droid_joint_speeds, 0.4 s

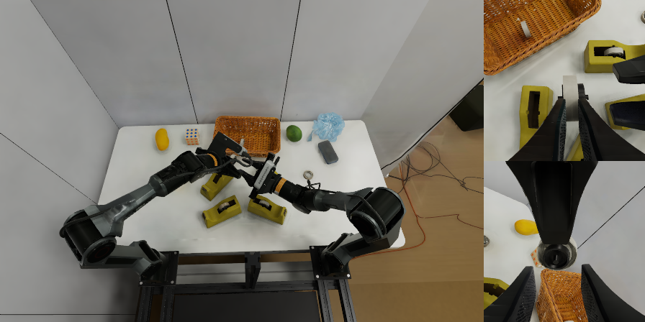R joints 40 86 -23 -18 -58 -34, 267 -11 244, 60 80 -5, 61 -41 67, 35. L joints -47 80 -62 12 37 -20, 281 38 261, 52 -38 -76, -60 -80 0, 10. Camera -154 -1 974, 52 0 -86, -4 -100 -2

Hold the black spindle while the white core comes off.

[0.01, -0.02, 0.00, 0.01, 0.03, 0.01, 0.66, 0.03, 0.01, 0.00, -0.04, 0.00, 0.05, 1.00]
